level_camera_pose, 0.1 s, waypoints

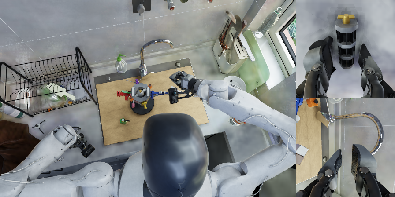R 106 911 418, -67 51 54, -15 -81 57, 15. L -418 1231 148, 0 100 0, -67 0 -74, 37. Camera 1243, -1 95 32, 100 1 0
R527728355433551554485419557015 L396808287500600500433500426037

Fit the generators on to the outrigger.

R526728355433551554485419557015 L396808287500600500433500426000
